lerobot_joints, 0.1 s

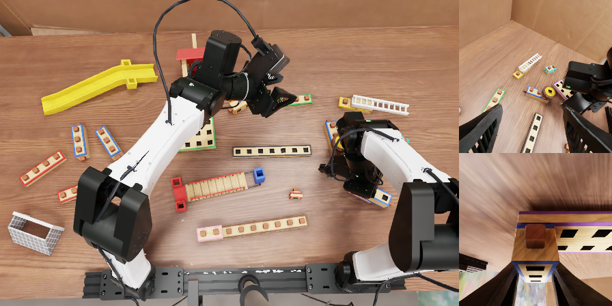R joints 0 96 55 -66 25 -55, 211 -324 58, -23 -43 -87, 87 -50 1, 31. L joints -28 107 89 -18 44 10, 396 -93 253, 18 -89 -42, -91 -32 27, 65. Camera 27 32 872, 34 0 -94, -2 -100 -1
{"right_j1.pos": 0.3, "right_j2.pos": 96.1, "right_j3.pos": 54.7, "right_j4.pos": -66.3, "right_j5.pos": 24.6, "right_j6.pos": -55.1, "right_grip.pos": 35, "left_j1.pos": -28.3, "left_j2.pos": 107.3, "left_j3.pos": 89.1, "left_j4.pos": -17.7, "left_j5.pos": 43.6, "left_j6.pos": 9.8, "left_grip.pos": 72}

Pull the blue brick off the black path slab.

{"right_j1.pos": 0.3, "right_j2.pos": 96.2, "right_j3.pos": 55.6, "right_j4.pos": -67.6, "right_j5.pos": 25.2, "right_j6.pos": -55.5, "right_grip.pos": 0, "left_j1.pos": -28.3, "left_j2.pos": 107.3, "left_j3.pos": 89.1, "left_j4.pos": -17.7, "left_j5.pos": 43.6, "left_j6.pos": 9.8, "left_grip.pos": 72}
